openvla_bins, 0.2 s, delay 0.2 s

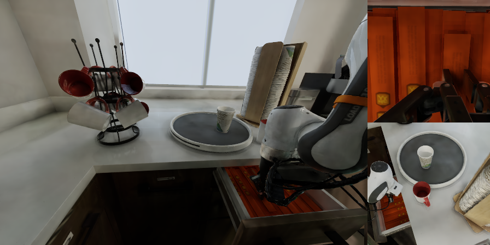R 309 282 462, -2 96 29, -100 1 -9, 20. Camera 326, 3 -91 -41

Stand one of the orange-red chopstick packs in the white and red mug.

150 114 111 105 120 105 0
